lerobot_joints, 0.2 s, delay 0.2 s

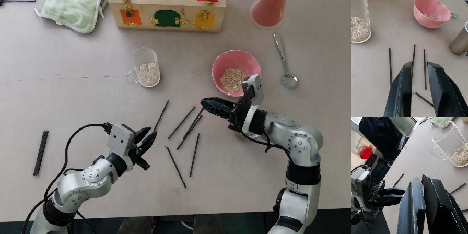R joints -54 -40 -1 13 87 73 14, 348 -53 205, 37 91 -19, 55 -39 -74, 2. L joints -23 48 -2 -38 -91 55 27, 291 73 133, 70 -57 -42, -51 -82 27, 16. Camera 158 2 860, 23 2 -97, 4 -100 -1
{"right_j1.pos": -53.9, "right_j2.pos": -40.2, "right_j3.pos": -0.5, "right_j4.pos": 12.9, "right_j5.pos": 87.2, "right_j6.pos": 72.8, "right_j7.pos": 14.4, "right_grip.pos": 3, "left_j1.pos": -22.5, "left_j2.pos": 48.3, "left_j3.pos": -2.3, "left_j4.pos": -37.7, "left_j5.pos": -91.4, "left_j6.pos": 54.5, "left_j7.pos": 27.2, "left_grip.pos": 20}

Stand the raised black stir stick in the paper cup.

{"right_j1.pos": -48.8, "right_j2.pos": -52.0, "right_j3.pos": -2.3, "right_j4.pos": 7.8, "right_j5.pos": 77.4, "right_j6.pos": 67.5, "right_j7.pos": 27.9, "right_grip.pos": 0, "left_j1.pos": -25.8, "left_j2.pos": 44.9, "left_j3.pos": -10.8, "left_j4.pos": -30.9, "left_j5.pos": -81.0, "left_j6.pos": 55.2, "left_j7.pos": 27.6, "left_grip.pos": 21}
